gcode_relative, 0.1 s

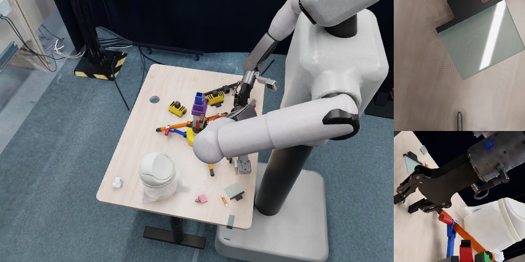R 210 -158 127, 18 97 -16, 54 3 84, 14. L 188 4 16, 0 1 -100, 97 25 0, 29. Camera 214 696 1121, 11 -59 -80, -98 -19 0

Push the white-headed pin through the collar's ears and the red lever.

T1 G91 G1 X0.0 Y0.0 Z0.0 A0.0 B0.0 C0.0 S0.0
T2 G91 G1 X0.0 Y0.0 Z0.0 A-0.1 B0.3 C0.2 S14.0
